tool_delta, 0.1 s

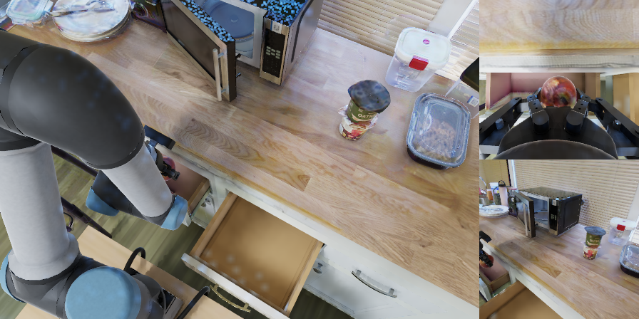R -228 935 445, 14 96 24, 86 0 -51, 67. Camera 879, 0 89 46, 100 0 0

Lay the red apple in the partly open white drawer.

R489502551500500500460
